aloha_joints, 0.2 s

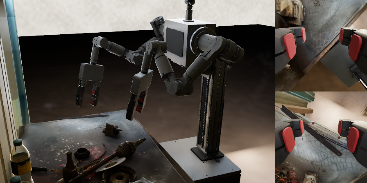R joints 153 -100 79 54 8 -102 -99, 682 -315 71, 24 12 -96, -86 -43 -27, 106. L joints -117 -113 156 -103 -13 122 -31, 436 37 108, 15 -18 -97, -76 -65 0, 106. Torso joints 579. Base. Camera 943 1598 856, -30 -89 -34, -95 32 0
[-2.044, -1.980, 2.729, -1.805, -0.233, 2.124, -0.547, 1.00, 2.668, -1.752, 1.376, 0.941, 0.148, -1.772, -1.726, 1.00, 0.579, 0.000, 0.000, 0.000]

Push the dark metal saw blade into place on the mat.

[-2.044, -1.980, 2.729, -1.805, -0.233, 2.124, -0.547, 1.00, 2.668, -1.752, 1.377, 0.942, 0.148, -1.772, -1.726, 1.00, 0.579, 0.010, 0.002, 0.000]
